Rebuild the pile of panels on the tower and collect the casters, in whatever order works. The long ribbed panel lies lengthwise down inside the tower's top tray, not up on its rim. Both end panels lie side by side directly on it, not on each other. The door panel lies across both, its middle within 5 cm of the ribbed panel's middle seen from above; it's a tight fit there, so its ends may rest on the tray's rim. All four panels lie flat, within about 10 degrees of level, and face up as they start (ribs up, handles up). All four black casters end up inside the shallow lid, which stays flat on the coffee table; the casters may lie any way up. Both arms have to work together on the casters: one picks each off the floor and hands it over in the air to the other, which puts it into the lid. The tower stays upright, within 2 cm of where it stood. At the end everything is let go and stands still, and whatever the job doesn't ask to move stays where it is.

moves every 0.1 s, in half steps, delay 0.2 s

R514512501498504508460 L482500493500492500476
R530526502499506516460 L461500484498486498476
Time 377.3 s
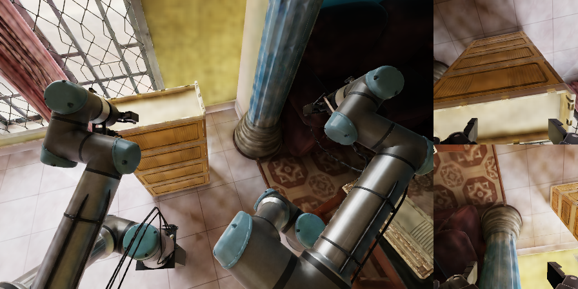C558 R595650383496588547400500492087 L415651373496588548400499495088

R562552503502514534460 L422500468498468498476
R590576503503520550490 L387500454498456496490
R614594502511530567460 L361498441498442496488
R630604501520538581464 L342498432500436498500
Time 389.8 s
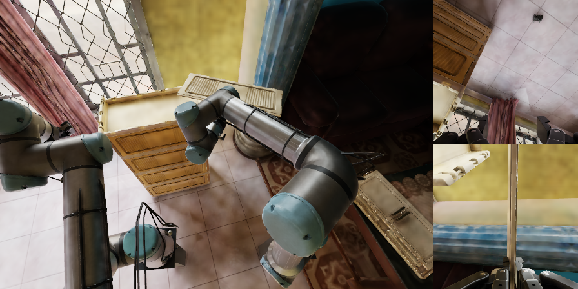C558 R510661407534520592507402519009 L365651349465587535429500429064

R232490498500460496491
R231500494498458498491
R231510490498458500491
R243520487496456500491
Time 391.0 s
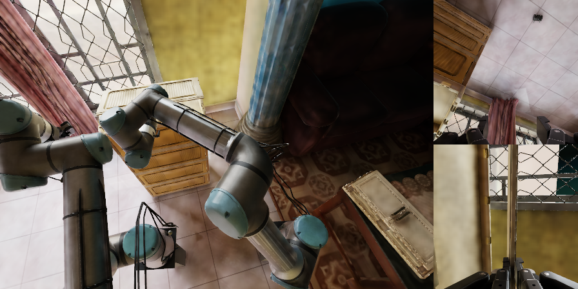C558 R432662406492524597494403524009 L365651349465587535429500429064

R494502496
R496502496
hold
hold
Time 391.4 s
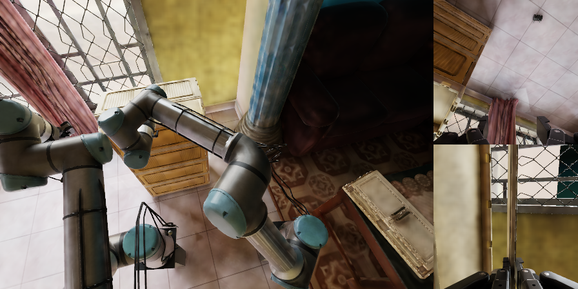C558 R430663405490524596494403524009 L365651349465587535429500429064

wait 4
R498516502
R494534502
R492554502
R490572503
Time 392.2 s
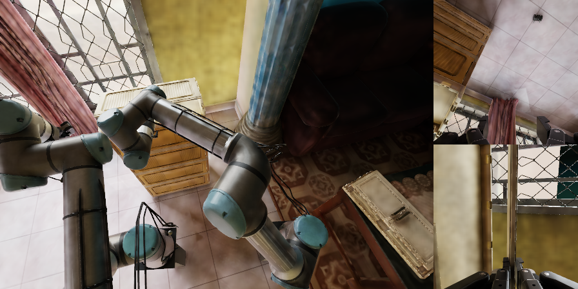C558 R429664405490524597494403524009 L365651349465587535429500429064

R490576503
R492578502
R494572504
R496566506
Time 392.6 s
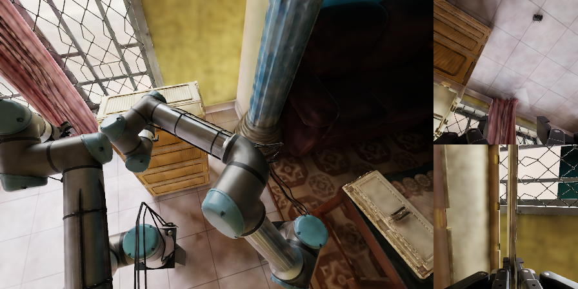C558 R429671406490524597494403524009 L365651349465587535429500429064

R498558508
R499552510
R498538508
R500526506
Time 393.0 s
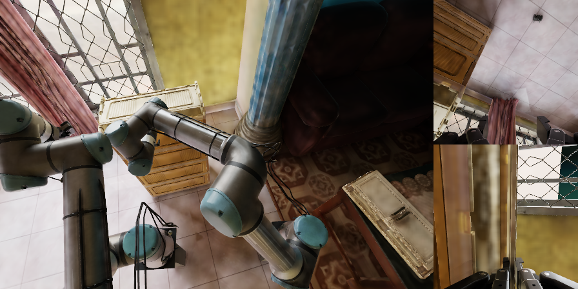C558 R428678406490524597494403524009 L365651349465587535429500429064

R500514504500500500517
R500504504500500500517
R500500504500500500517
R500496504500500500517
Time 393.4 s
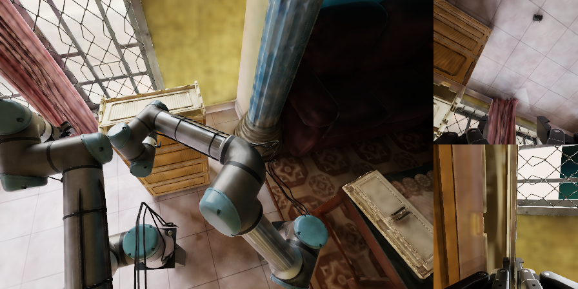C558 R428682406490524597494403524009 L365651349465587535429500429064

R500498506490500499511
R498502506480500495500
R498508506466500492500
R500512506455500488500
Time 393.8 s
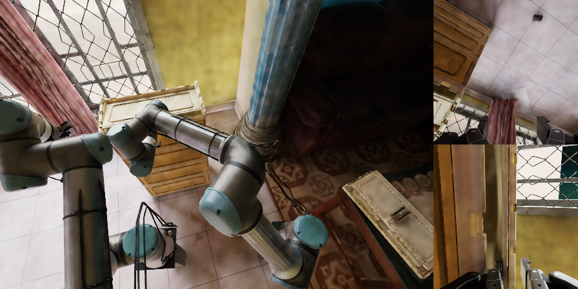C558 R428682407490525596493403525026 L365651349465587535429500429064

R500512504451500488500
R502512502449500489500
R505496478461500490500
R508480458472500493500
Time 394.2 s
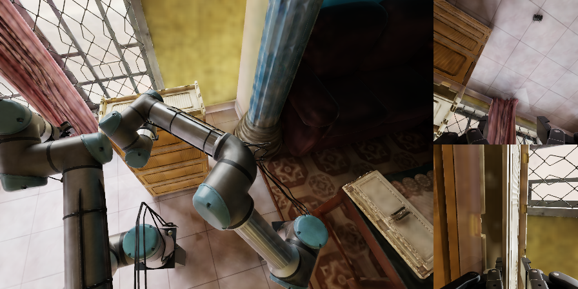C558 R427683407491541591489409540026 L365651349465587535429500429064

R509456437484500497500
R508440427490500499500
R504434432
R505428442
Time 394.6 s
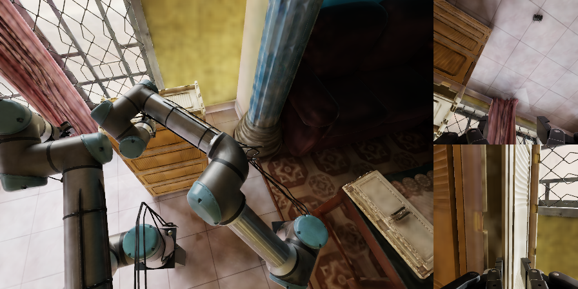C558 R428681404493553585487415552026 L365651349465587535429500429064

R504444460
R503460476
R501476486
R502486492
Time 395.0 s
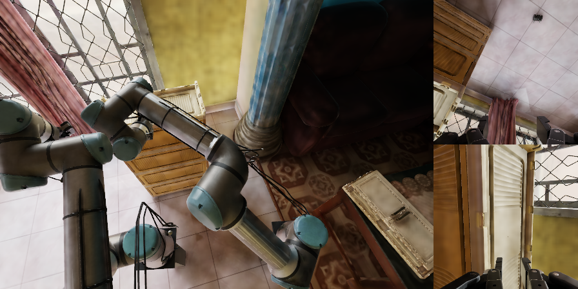C558 R428674396493554584486416553026 L365651349465587535429500429064

R502492496
R500494498
R500496498
hold
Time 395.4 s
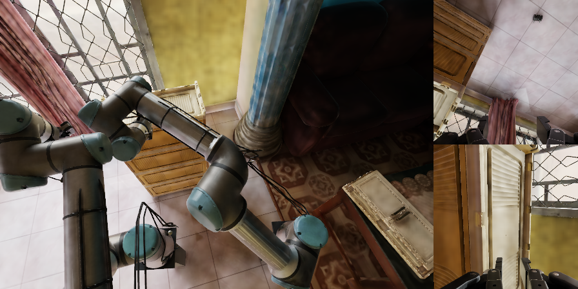C558 R429672395493554584486416553026 L365651349465587535429500429064

hold
hold
hold
R516504509488494501534 L518508507496508498500
R533506514476488501534 L539516512492516494500
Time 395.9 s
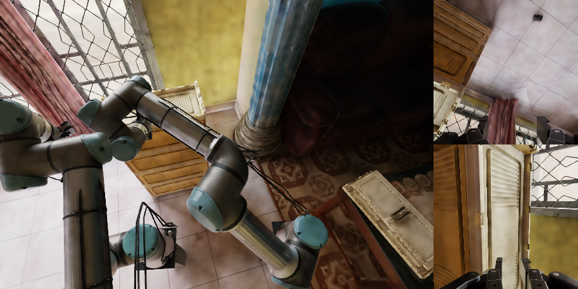C558 R429671395493554584487416553026 L365651349465587535429500429064

R567512527456476510534 L583532526481536485500
R598516535439466517534 L624548536471554477500
R622516538431462530524 L665560546465570472500
R640516539428458542510 L693570550458582466500
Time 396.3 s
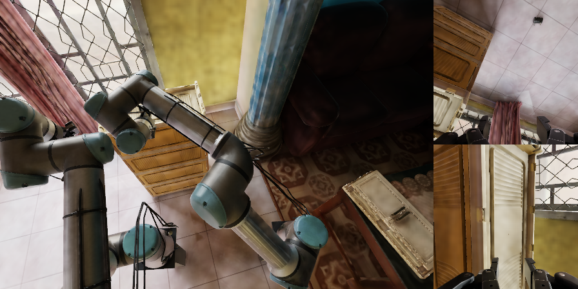C558 R432672397488562578485421560043 L369652351470589534425500434064

R652514536435460555500 L711574551458588464500
R660510534439464565500 L723576551458592462500
R668508531452468577500 L729576548460592464500
R672506529460474582500 L731574546462592464500
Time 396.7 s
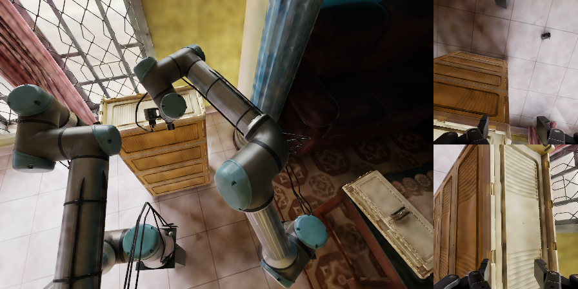C558 R450674403463578550485442580060 L394662358495597523406503466064

R678506525473480590500 L732572542466592464500
R681506523483486593500 L732572540468590466500
R689508516495492594500 L732570538474588465500
R697510512505496596500 L734570536476586467500
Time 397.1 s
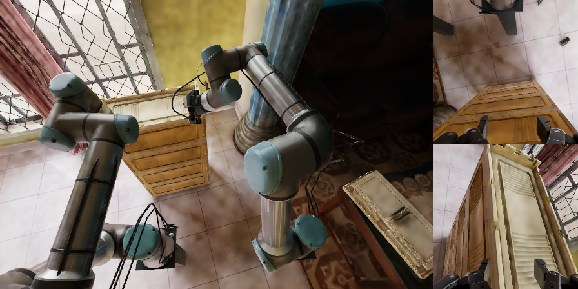C558 R468676406436570533493451587060 L418670364513599508401514498064

R710516503521498593500 L734570536482586467500
R724522492533502590500 L734568534486584469500
R735532480552502577500 L734568532492582468500
R743540467565502565500 L734568532498582470500
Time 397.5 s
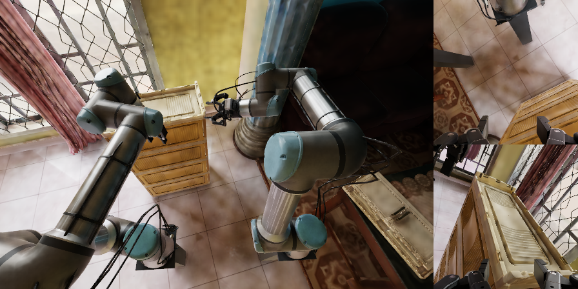C558 R491677409413539532510452587060 L446679368527596491409529531064

R722542459568502545500 L736570530504580470500
R686542458561500525500 L679552521505560478500
R688548452567500511500 L679552521507560478500
R693560444568498491500 L683554521513560477500
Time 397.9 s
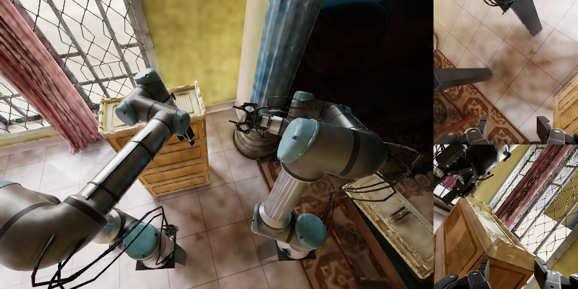C558 R519681407407504538527438573060 L474687373534592479429540558064

R709572437571496476500 L701560524517566475500
R719584431568496460500 L718564525525570473500
R725594426561494449500 L728568524529574470500
R726602422551494437500 L732568524535574470500
